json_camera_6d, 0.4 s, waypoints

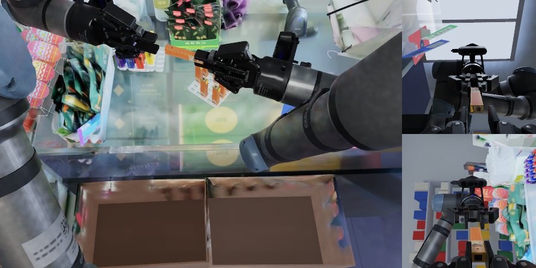R 1 -147 637, -94 -30 14, -1 45 89, 18. L -99 -183 653, 94 30 -14, 1 -45 -89, 28. Camera 753, 1 -45 -89
{"right": {"position": [0.001, -0.147, 0.637], "rotation": [0.330, -0.843, 0.425, -0.009, 0.447, 0.894], "gripper": 0.018}, "left": {"position": [-0.099, -0.183, 0.653], "rotation": [0.336, -0.840, 0.425, 0.009, -0.448, -0.894], "gripper": 0.028}}

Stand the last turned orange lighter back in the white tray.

{"right": {"position": [0.001, -0.148, 0.636], "rotation": [0.331, -0.843, 0.424, -0.008, 0.447, 0.894], "gripper": 0.000}, "left": {"position": [-0.061, -0.172, 0.647], "rotation": [0.336, -0.841, 0.425, 0.010, -0.448, -0.894], "gripper": 0.028}}
